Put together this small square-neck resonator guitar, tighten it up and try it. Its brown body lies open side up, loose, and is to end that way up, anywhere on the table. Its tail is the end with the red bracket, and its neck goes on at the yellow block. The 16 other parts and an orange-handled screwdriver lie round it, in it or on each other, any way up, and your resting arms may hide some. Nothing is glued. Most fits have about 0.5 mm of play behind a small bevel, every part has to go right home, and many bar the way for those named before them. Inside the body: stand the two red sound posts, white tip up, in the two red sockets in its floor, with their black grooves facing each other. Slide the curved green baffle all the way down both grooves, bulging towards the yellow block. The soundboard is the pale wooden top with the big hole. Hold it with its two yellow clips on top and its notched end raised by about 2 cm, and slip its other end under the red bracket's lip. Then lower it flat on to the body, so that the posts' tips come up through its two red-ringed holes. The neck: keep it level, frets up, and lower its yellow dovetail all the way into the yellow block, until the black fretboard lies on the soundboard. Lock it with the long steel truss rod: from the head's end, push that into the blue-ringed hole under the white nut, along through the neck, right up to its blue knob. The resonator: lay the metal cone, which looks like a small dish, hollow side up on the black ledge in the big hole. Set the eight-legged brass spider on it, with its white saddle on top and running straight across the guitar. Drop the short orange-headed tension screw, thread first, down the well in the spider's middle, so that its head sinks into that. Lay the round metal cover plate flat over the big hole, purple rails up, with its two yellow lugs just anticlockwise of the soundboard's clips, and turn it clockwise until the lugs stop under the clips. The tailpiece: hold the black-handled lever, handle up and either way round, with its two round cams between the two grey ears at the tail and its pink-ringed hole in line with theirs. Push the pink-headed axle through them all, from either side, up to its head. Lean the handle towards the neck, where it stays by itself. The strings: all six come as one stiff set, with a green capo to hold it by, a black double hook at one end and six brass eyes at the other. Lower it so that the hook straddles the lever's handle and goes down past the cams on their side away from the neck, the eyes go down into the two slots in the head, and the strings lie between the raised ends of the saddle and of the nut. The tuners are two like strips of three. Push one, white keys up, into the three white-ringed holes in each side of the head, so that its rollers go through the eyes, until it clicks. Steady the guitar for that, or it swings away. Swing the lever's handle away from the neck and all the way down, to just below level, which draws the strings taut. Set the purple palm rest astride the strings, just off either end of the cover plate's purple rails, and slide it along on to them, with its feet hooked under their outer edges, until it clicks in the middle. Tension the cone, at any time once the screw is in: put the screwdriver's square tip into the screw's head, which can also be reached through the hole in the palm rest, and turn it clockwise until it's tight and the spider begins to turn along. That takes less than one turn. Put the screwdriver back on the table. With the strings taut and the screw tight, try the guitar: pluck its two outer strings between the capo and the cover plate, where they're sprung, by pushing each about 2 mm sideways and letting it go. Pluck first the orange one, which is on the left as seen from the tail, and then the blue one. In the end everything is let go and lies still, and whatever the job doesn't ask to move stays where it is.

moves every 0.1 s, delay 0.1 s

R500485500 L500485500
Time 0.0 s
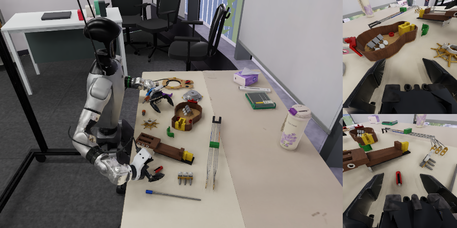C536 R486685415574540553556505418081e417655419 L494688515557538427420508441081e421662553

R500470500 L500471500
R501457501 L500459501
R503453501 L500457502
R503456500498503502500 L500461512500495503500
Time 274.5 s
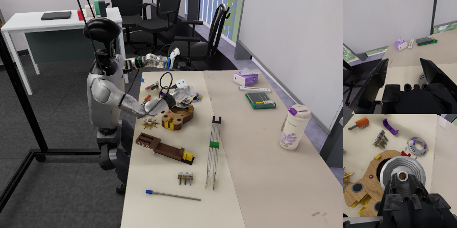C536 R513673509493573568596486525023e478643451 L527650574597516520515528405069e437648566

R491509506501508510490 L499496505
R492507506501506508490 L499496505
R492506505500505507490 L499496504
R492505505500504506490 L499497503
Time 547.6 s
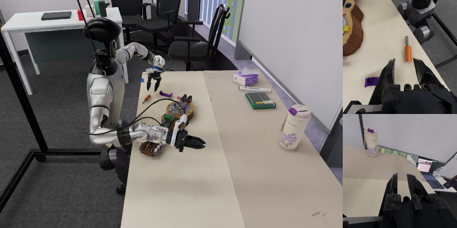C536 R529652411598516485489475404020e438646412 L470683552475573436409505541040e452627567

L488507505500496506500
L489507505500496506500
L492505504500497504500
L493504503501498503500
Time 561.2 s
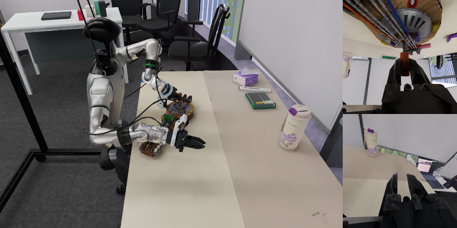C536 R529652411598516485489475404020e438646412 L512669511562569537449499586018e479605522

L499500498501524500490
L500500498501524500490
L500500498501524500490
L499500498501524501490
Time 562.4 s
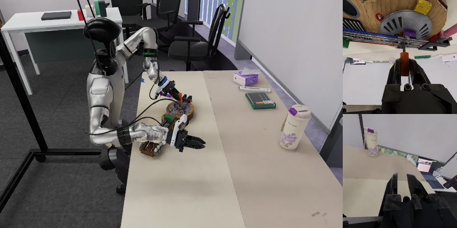C536 R529652411598516485489475404020e438646412 L512668510569569479529500596018e471598542

L499501498502525500490
L499501497502525500490
L499501499502524500490
L499501499501524500490
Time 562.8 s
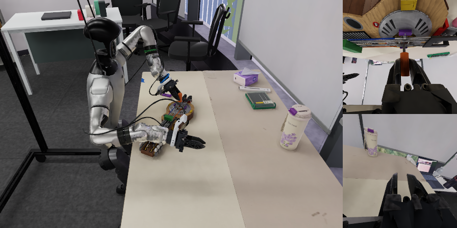C536 R529652411598516485489475404020e438646412 L512669509560570461555499584018e467599549

L499501499501524500490e494508514
L499501499501523500490e495510513
L500499498501523499490
L500499498501524499490
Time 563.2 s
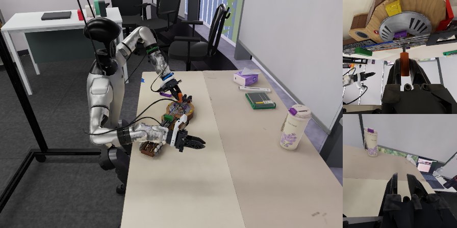C536 R529652411598516485489475404020e438646412 L511669509547570446575499566018e466601553

L500499498501524499490
L500499499501524499490
L500499499501523500490e503515505
L500499499500523500490e503517506
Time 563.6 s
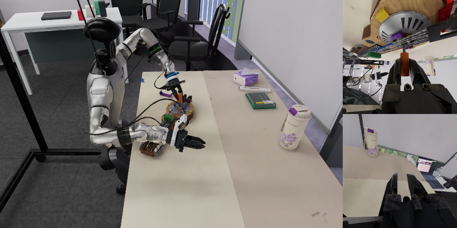C536 R529652411598516485489475404020e438646412 L511669509531570435591499542018e467604553

L500499499500523500490
L501498499501524499490
L500499499501523499490
L500499499501523499490
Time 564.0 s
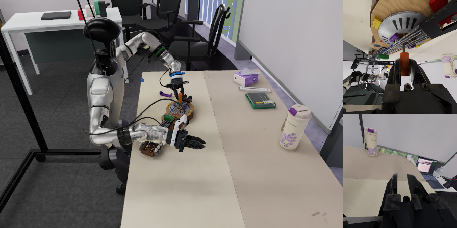C536 R529652411598516485489475404020e438646412 L510669509512570429599499515018e470610552

L500499500500522500490
L501498500500523500490
L501498500500522500490
L501498500500515499490
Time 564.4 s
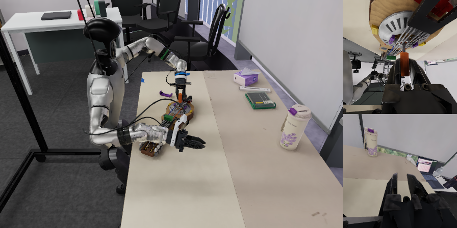C536 R529652411598516485489475404020e438646412 L510669509491570430599500487018e473614549

L501498500499506499490
hold
L501498499
hold
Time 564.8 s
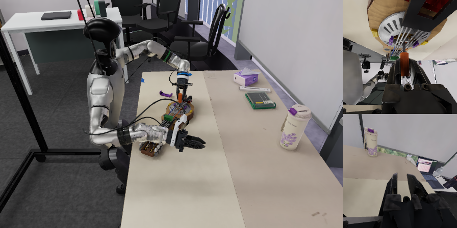C536 R529652411598516485489475404020e438646412 L510670509488570430598499482018e475617547

L501498499
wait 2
L501499500500500500516
L501499500500500500516
L501499500500500500512
L502498499
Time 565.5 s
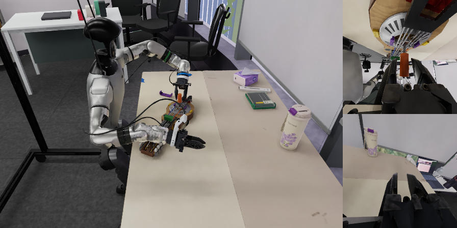C536 R529652411598516485489475404020e438646412 L510670509487570430598500481032e475617547

L502499499
L501499499
hold
hold
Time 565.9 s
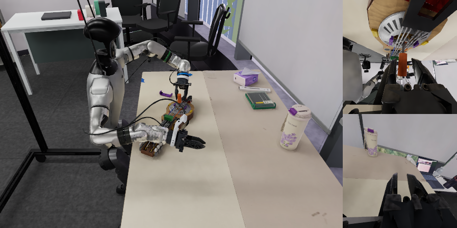C536 R529652411598516485489475404020e438646412 L510670509487570430598500482032e475616547

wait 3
L500499497501495498500
L500499495503490496500
L497502494505488496500
L495506496505486499500
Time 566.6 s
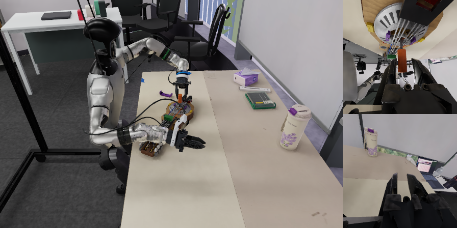C536 R529652411598516485489475404020e438646412 L511668507498571430599495492032e473612549

L496507498503483500500
L498506501502480501500
L498506501501479501500
L499504500501478501500
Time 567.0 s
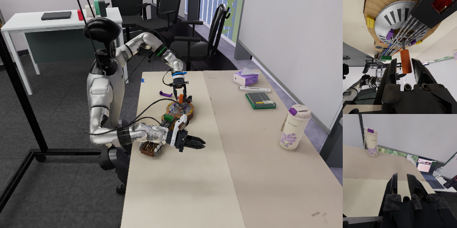C536 R529652411598516485489475404020e438646412 L511668507515573433599493514032e470607551

L499504500501478501500
L499504500501479502500
L498505501501479502500
L498504501500479501500
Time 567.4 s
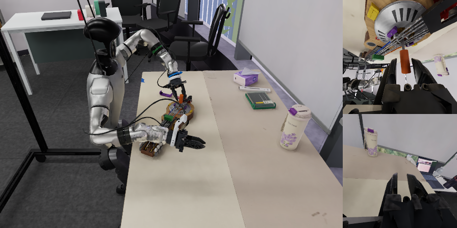C536 R529652411598516485489475404020e438646412 L512668507532573440592492539032e467604553

L498504501500479501500e494502507
L499503500500479501500e496504506
L499502498500479501500
L498502498500479501500
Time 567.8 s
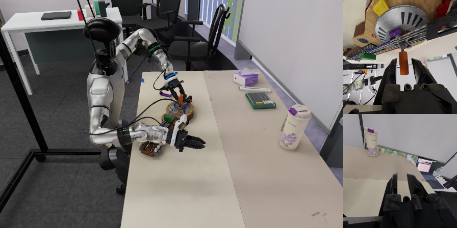C536 R529652411598516485489475404020e438646412 L513669508547573450578492562032e465604555

L498503500500479502500
L498502500500479502500
L498503499499479502500
L498502499499479501500
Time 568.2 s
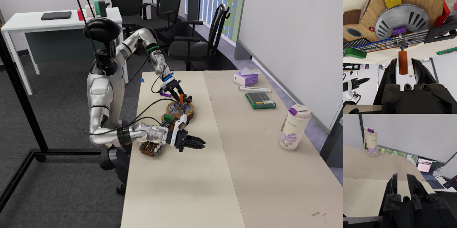C536 R529652411598516485489475404020e438646412 L513669509558574465559492580032e466604554

L498502499499479501500
L498501499499479501500
L498502499498479501500
L498502499498479501500
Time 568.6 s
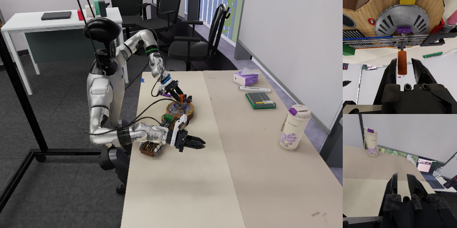C536 R529652411598516485489475404020e438646412 L513669509565573481536492593032e469605551

L498501499498479501500
L498500499498486501500
L498500499498493501500e503507500
L499501499
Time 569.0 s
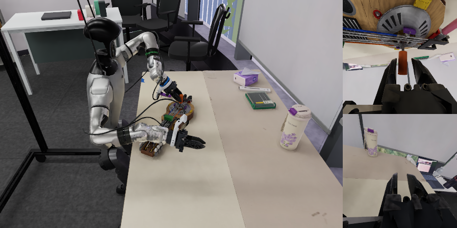C536 R529652411598516485489475404020e438646412 L513669510567574492518494598032e471607549

L499501497
L499501497
L498502498
L499502498
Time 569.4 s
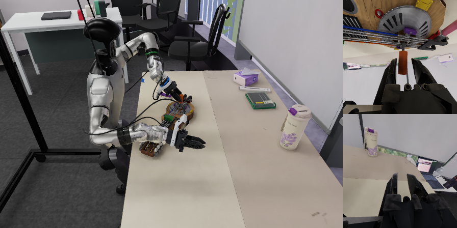C536 R529652411598516485489475404020e438646412 L513669509567574492518495598032e471608550

L499501498
hold
hold
hold
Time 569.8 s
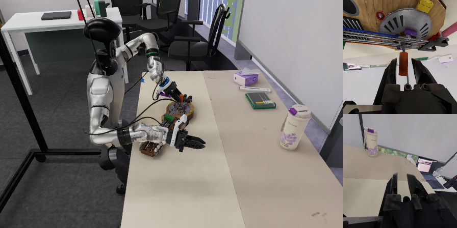C536 R529652411598516485489475404020e438646412 L513669509566574492518495598032e471608549

L501500499502500503500
L503500498504500506500
L504500499506499509500
L504500499506499510500
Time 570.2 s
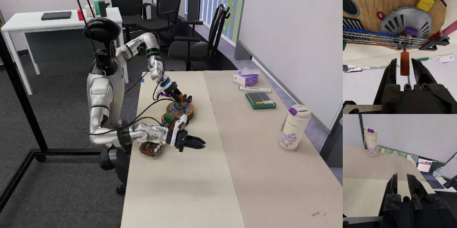C536 R529652411598516485489475404020e438646412 L513669508563578495519491598032e472607548

L503500500504499507500
L501500501501499504500
hold
hold
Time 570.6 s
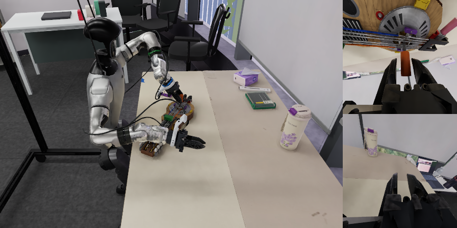C536 R529652411598516485489475404020e438646412 L514670508558581497520489597032e473605545

L501498500
L501498500
L502498501
hold
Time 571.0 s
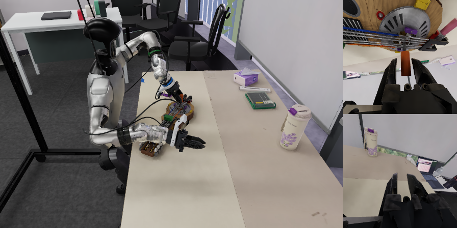C536 R529652411598516485489475404020e438646412 L514670508558582497519489598032e473605545

hold
hold
hold
L500500500500500500474
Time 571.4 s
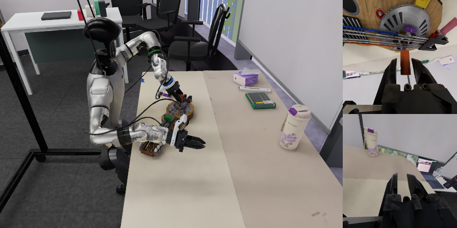C536 R529652411598516485489475404020e438646412 L514669508558582497519490598032e473605545

L500500500500499500474
L500500500500500500486
L500500500500500500489
L500500499500500499489
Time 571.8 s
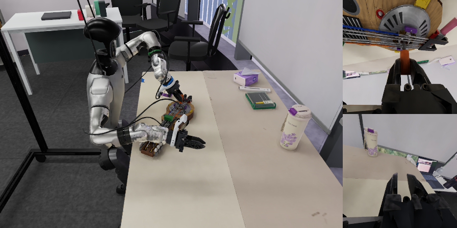C536 R529652411598516485489475404020e438646412 L514669508558582497519490598018e473605545

L500500500500500499489
hold
hold
hold
hold
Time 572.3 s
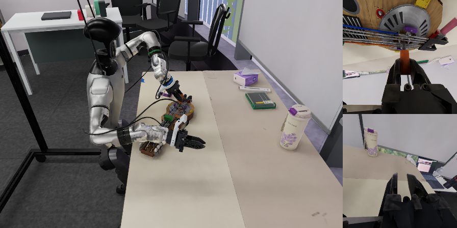C536 R529652411598516485489475404020e438646412 L514669508558581497519490598018e472605546

L499500501496506497490
L498499503491511494490
L497499502491517494490
L497499500493520495490
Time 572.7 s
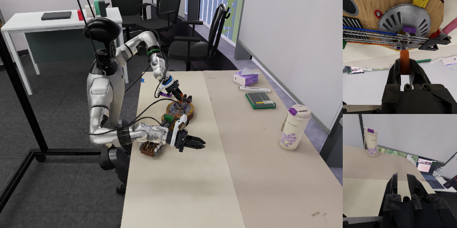C536 R529652411598516485489475404020e438646412 L514669509561578485527497596018e470606550

L497500498498523498490
L498501498499523499490
L499502498501524500490
L499501498501524500490
